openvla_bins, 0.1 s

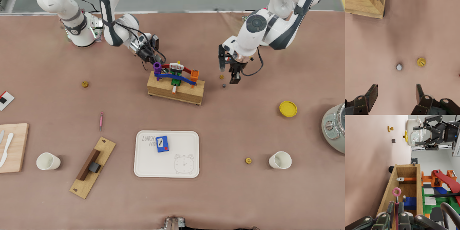R -33 -226 1115, 74 67 -8, 10 -23 -97, 8. L 293 -190 1067, 1 37 93, 2 -93 37, 60. Camera 1050, -2 -33 -94

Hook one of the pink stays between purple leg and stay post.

128 128 128 128 128 128 0 129 128 128 128 127 127 181
